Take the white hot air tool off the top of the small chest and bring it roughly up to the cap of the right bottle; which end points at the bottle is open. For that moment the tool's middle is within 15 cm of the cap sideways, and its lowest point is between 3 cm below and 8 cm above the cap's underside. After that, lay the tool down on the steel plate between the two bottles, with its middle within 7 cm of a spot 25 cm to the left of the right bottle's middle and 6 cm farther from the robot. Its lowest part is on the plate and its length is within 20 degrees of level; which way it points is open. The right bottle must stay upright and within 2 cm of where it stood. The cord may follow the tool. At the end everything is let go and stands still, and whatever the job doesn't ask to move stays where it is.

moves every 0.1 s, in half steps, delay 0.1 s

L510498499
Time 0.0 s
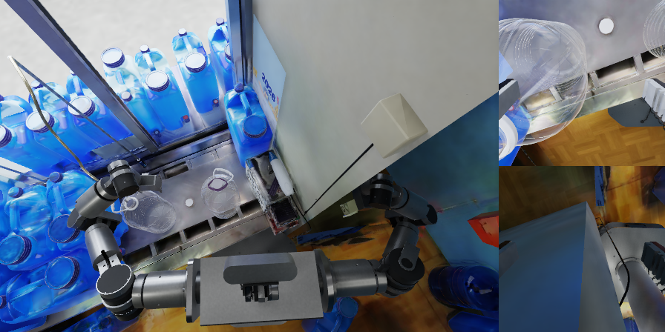C569 R610775317500600502509502400078e659732291 L389764319498600499600502504078e350719283

L522494500500498498500
L548488500502494494500e505470512
L570482501503492492500e511462519
L586478500503492490500
L598476499503490488500
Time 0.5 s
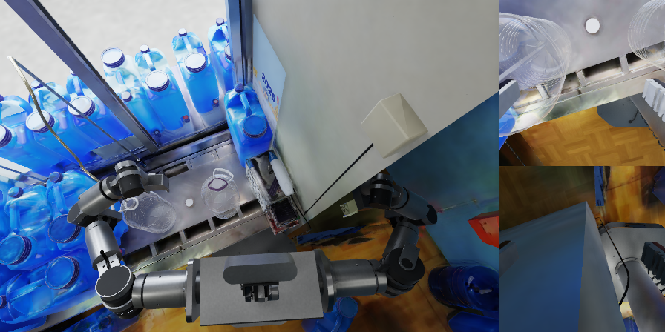C569 R610775317500600502509502400078e659732291 L401762318502600500600498510078e353715286

L600476497503490488500
L602476498503492488500
L602476498503492488500
L602476498503490488500
L602476500503490488500
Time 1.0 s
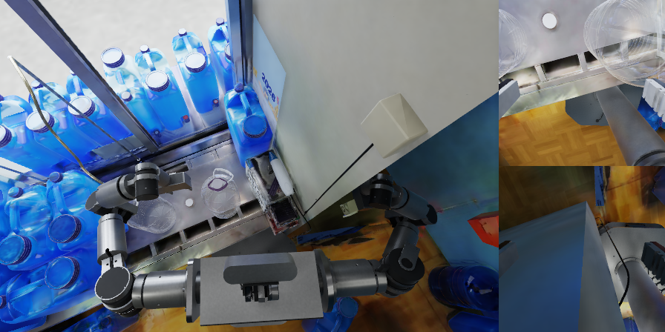C569 R610775317500600502509502400078e659732291 L431756318513599503597487521078e370714297

L602478500503490488500
L602480500505490486500e578518526
L602482502505492484500e579528520
L604486504505492482500
L604486506507490480500
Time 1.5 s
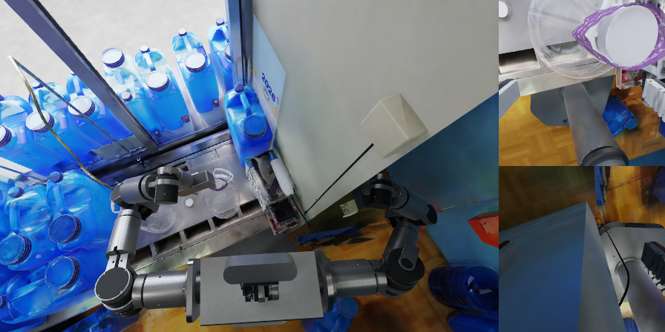C569 R610775317500600502509502400078e659732291 L455751318523597508593476528078e387716303

L604486506509490481500
L604488506509490481500e576536502
L600494507510490479500e575548495
L600502507508492479500
L591516513510494479489
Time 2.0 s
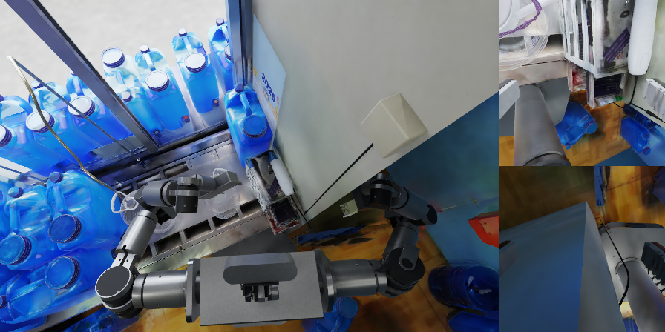C569 R610775317500600502509502400078e659732291 L485749320540589520582455534078e405725302

L585528516510494477489
L575546520510496477500e528582470
L570560523510498477500e523598460
L564570525510498477500
L562576525512498477500
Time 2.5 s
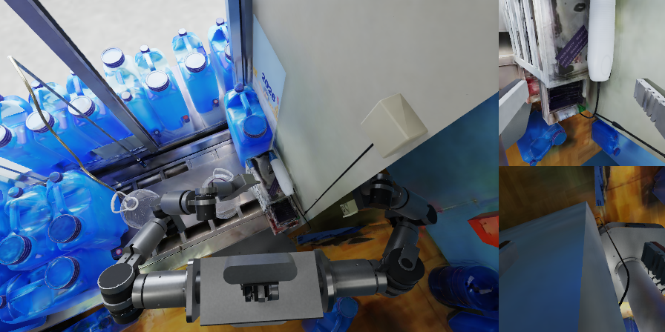C569 R610775317500600502509502400078e659732291 L506762326558576530569435531067e413744294

L560576527512498477500e515596433
L562574527510500475500e524594422
L559570522508500477500
L553564522508498479500
L543550521507498482500e524542446
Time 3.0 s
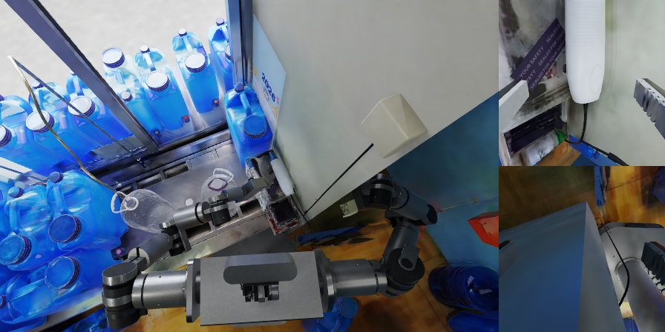C569 R610775317500600502509502400078e659732291 L520780332570561536556421525067e416762280

L531538516507500486500e525532454
L523524510503500490500
L512512507500500494500
L506504504
Le507504490
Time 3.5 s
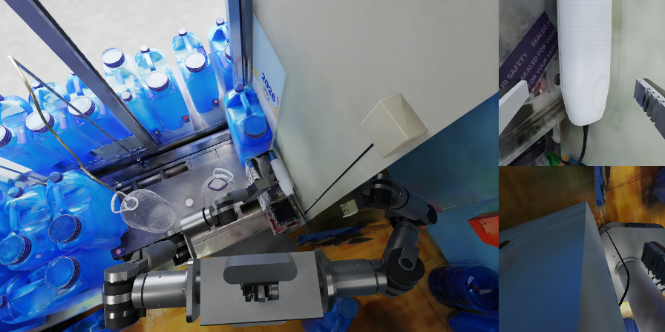C569 R610775317500600502509502400078e659732291 L527788335576553539548415521067e419768272

Le507504492
hold
hold
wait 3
L508502505
L516506505502498498500
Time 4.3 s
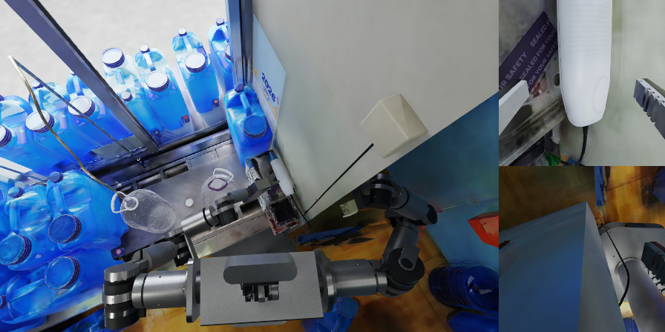C569 R610775317500600502509502400078e659732291 L528789335576553539548415522067e422768271

L529512508504498496500
L543516513502498494500
L541514515
L531514512
L525514512
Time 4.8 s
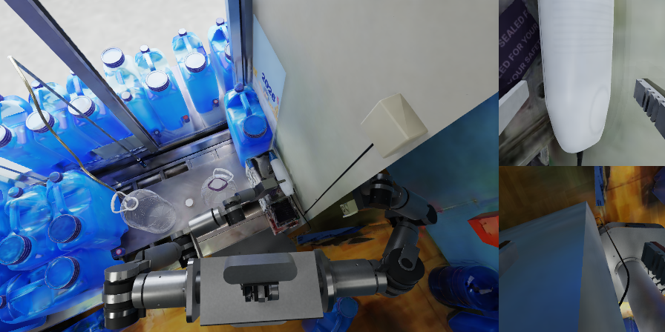C569 R610775317500600502509502400078e659732291 L536793339577550541545413521067e427766271

L521512514
L515510511
L514508507
L510506505502498500495
L504506502502500500495
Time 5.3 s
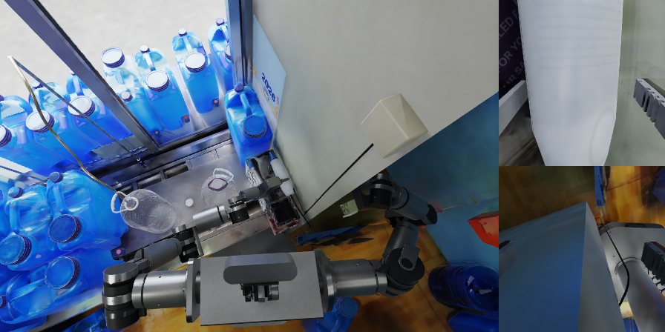C569 R610775317500600502509502400078e659732291 L541795341577549541544413521065e429762276

L502504502500500500460
L500504502500500500460
L500502500500500500460
L500500500500500500460
L500500500500500500460
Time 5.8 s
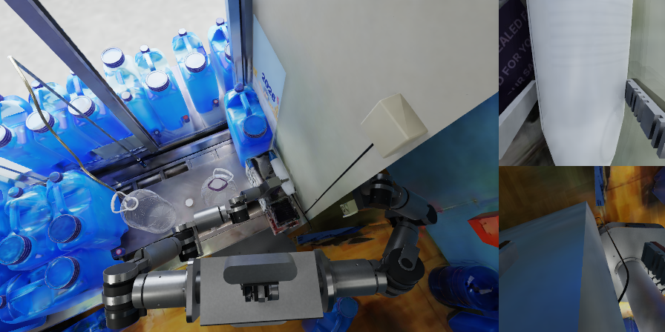C569 R610775317500600502509502400078e659732291 L541796341577549542545413520054e429762277

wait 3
L498492498
L496486498
L486468493500500502490
L477456490498500504490e493510491
L465444481495500510490e494506494
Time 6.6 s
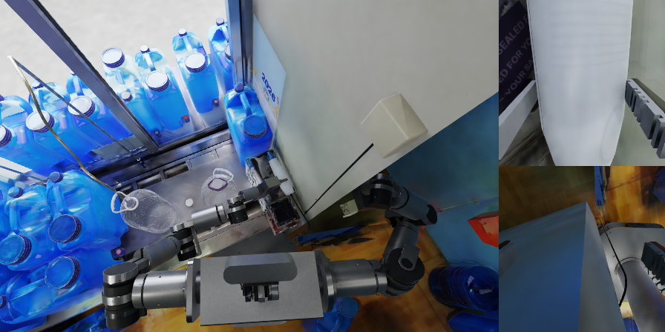C569 R610775317500600502509502400078e659732291 L538792340576551541546414521054e427762277

L454440475491500515490
L448438470493500520490
L444432468492500521490e500476526
L440436466490500523490e506466529
L441432464488502523490
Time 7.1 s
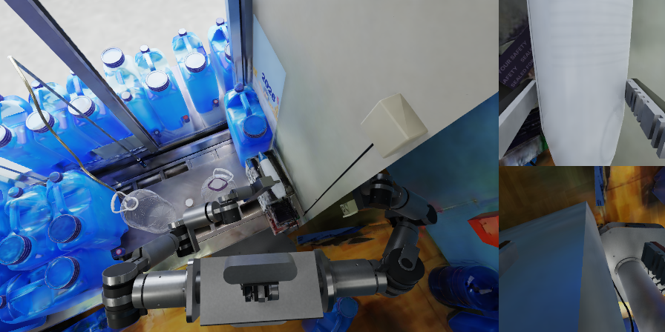C569 R610775317500600502509502400078e659732291 L525775332566566536559425528054e425758282

L440430466490502521490
L442428466490500521490
L441432464490500523490
L439434461490502523490
L433450459490502525490
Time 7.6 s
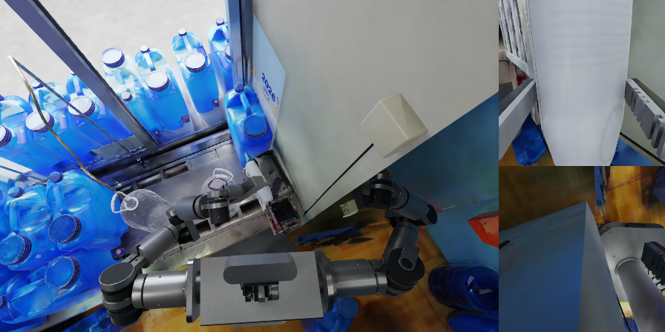C569 R610775317500600502509502400078e659732291 L509757322550582528574442535054e427742292

L431456457492502525490e485422535
L427468453490502525490e484432529
L423474450490500525490
L427482451490500523490
L431488453490502523490e477450516
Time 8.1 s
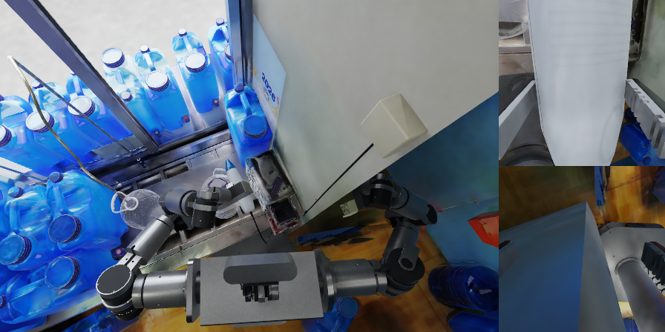C569 R610775317500600502509502400078e659732291 L489748309530594519585465539054e424725300

L445492464493502520490e466446520
L454492475495500516490
L471494480495500510490
L483498487e473466510
L492500495e473468510
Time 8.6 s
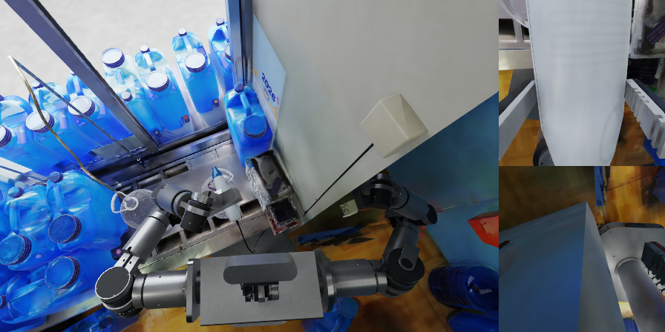C569 R610775317500600502509502400078e659732291 L478746301517598513589479541054e421717303

L496498502
hold
hold
hold
L490500501500498504490
L478502500498496506490
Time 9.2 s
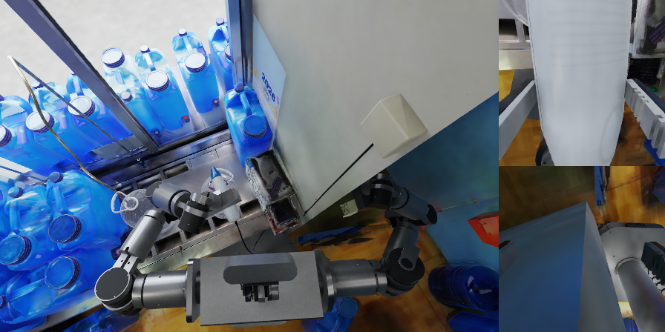C569 R610775317500600502509502400078e659732291 L477746301516598513589480541054e416713304

L452504498495494510490e453470509
L428506499493490514490e433462509
L414512502493488516490
L408522499493490516490
L416540502493492514490
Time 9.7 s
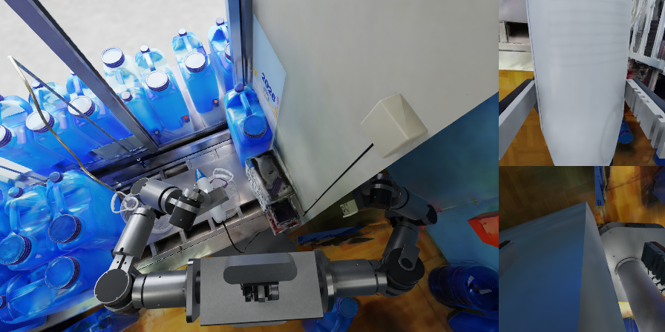C569 R610775317500600502509502400078e659732291 L458749300503600508587493549054e404710305

L426556503493496514490
L436574501493500512490e445546490
L446584502495504508490e445556486
L450590504495506508490
L450592502495506508490
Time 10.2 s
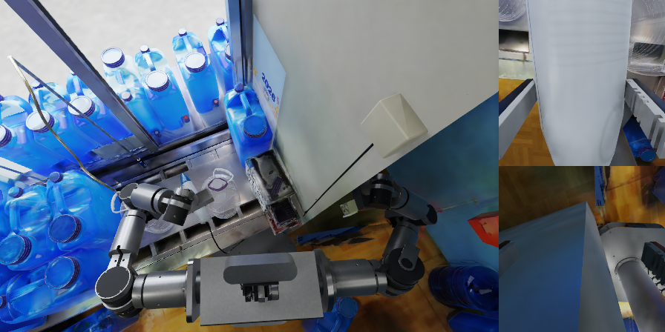C569 R610775317500600502509502400078e659732291 L443766301494600504587503549054e391722302

L450592500495502508490
L452594498495500508490
L458596493496498504490
L465596487498494502490
L469598482500488502490
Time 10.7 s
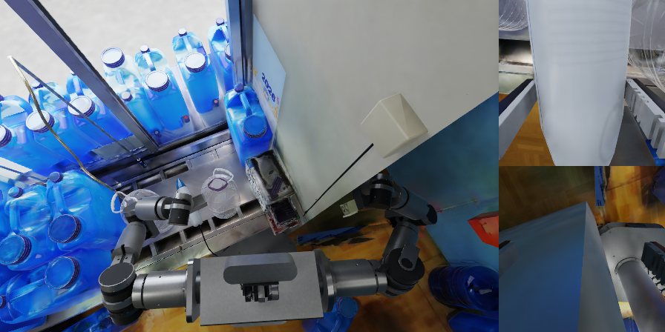C569 R610775317500600502509502400078e659732291 L430793301489599500587509548053e383748289

L474600476500484500490
L476600474498482500490
L476600476498482500490
L476600478500482500490
L476598476500482500490
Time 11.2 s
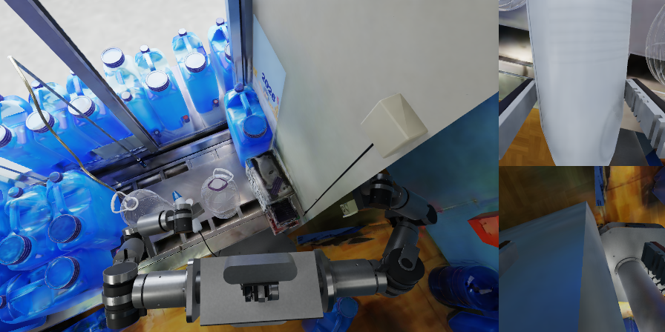C569 R610775317500600502509502400078e659732291 L423820295489599499578509562053e377765271

L479590486500486498490e495544425
L480584495500490500490e507544428
L486576505500492500490
L487568515
L486558525e518518477
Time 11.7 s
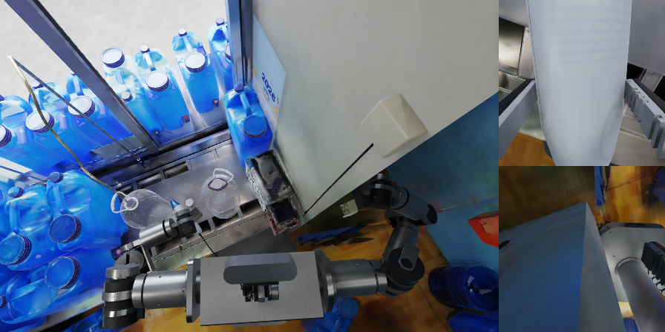C569 R610775317500600502509502400078e659732291 L419840294490599498573509568053e375772258

L488550527e530522476
L492542521
L492538521
L495528518
L495522514e521510490
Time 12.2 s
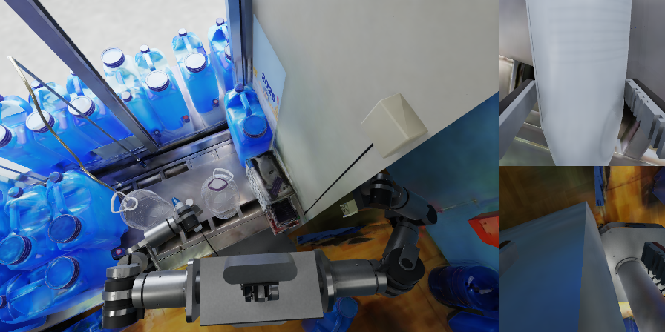C569 R610775317500600502509502400078e659732291 L416852300490599498573509568053e379775256

L497514510e523514486
L500510504
L500504502
hold
hold
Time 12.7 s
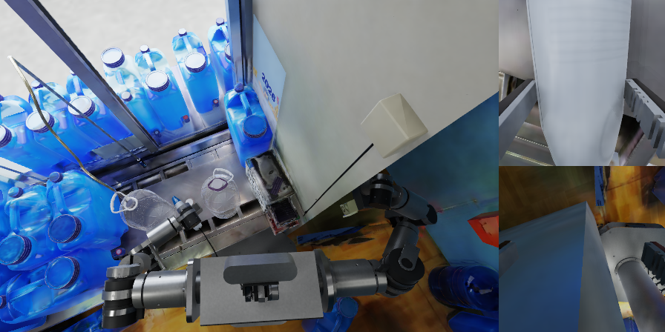C569 R610775317500600502509502400078e659732291 L415855302489599498573509568053e382776255

hold
L500502500
L500504500
L500506502
hold
Le511506491
L500504500e513508489
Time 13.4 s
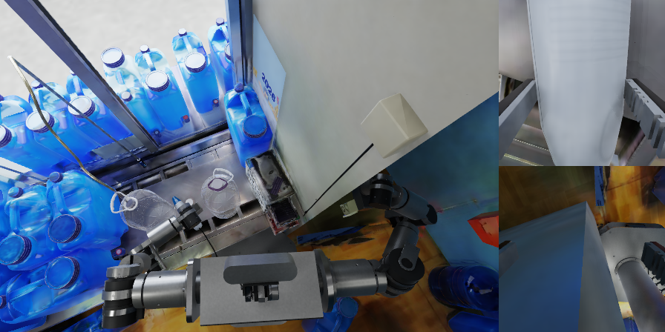C569 R610775317500600502509502400078e659732291 L415856303490599498573509568053e383776254

L500506498
L500504498
L502504500
L500500500
L500500500
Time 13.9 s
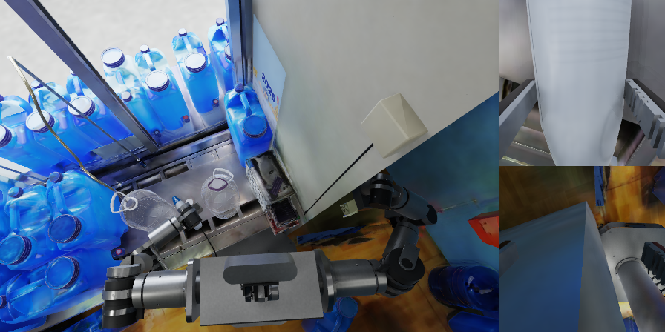C569 R610775317500600502509502400078e659732291 L415856303490599498572509568053e384777253

hold
L502498500
L500496498
hold
L500500500500500500516
L500500500500500500516
L500500500500500500512
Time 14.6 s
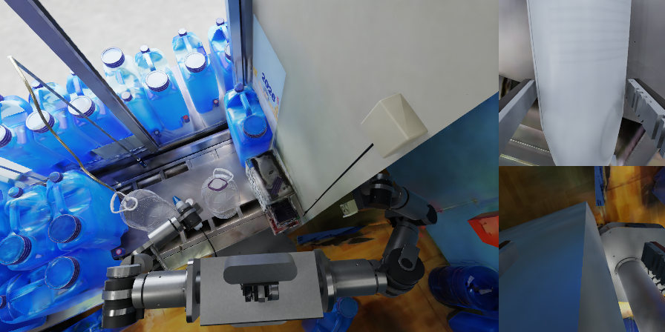C569 R610775317500600502509502400078e659732291 L415856303490599498573509568062e384777253

hold
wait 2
L500488500
L500476500
L503460492
L507446486502500498500
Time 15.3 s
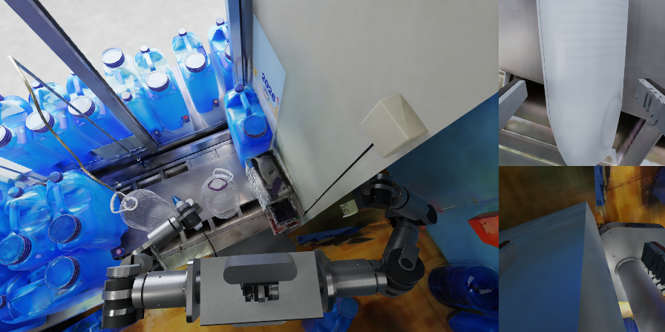C569 R610775317500600502509502400078e659732291 L415851302490599498572508568069e383777252

L510438475506500494500
L513436463507500492500
L511446461505500492500
L511452463506500494500
L508468475e504508474
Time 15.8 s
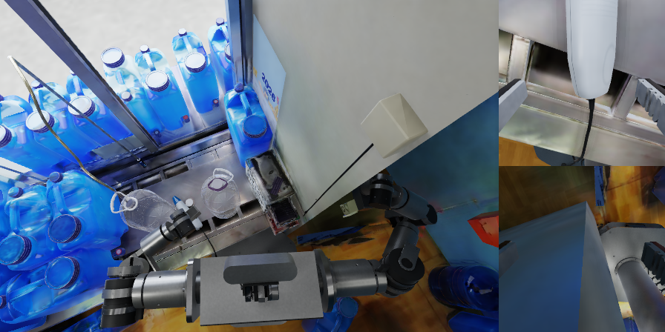C569 R610775317500600502509502400078e659732291 L419835294496600505572500569069e380778247

L505480486502500496500
L503492492
hold
hold
hold
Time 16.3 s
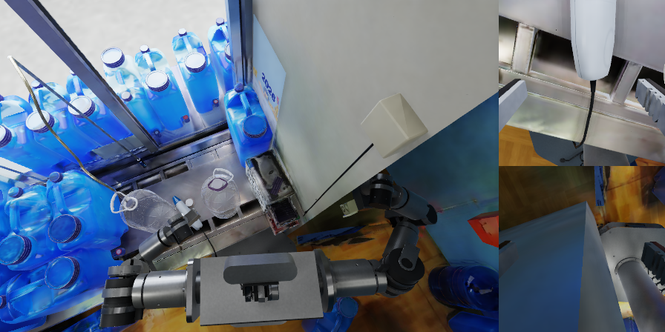C569 R610775317500600502509502400078e659732291 L420832292498600506573498569069e380779244

hold
hold
hold
hold
hold
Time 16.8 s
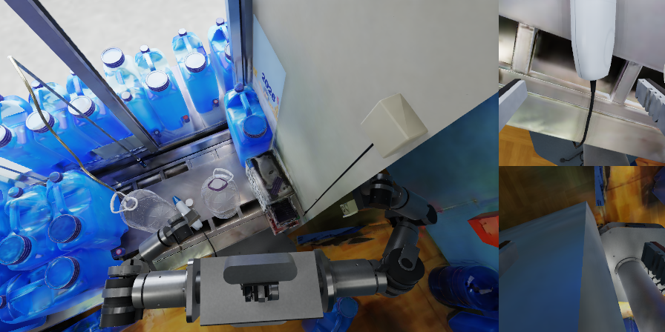C569 R610775317500600502509502400078e659732291 L420832292498600505573498569069e380779244

hold
hold
hold
hold
hold
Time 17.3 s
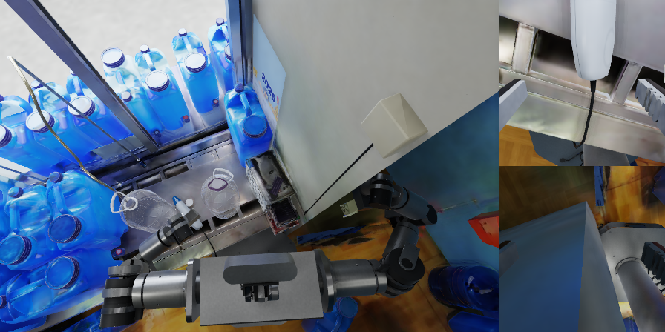C569 R610775317500600502509502400078e659732291 L420832292498600505573498569069e380779244

done
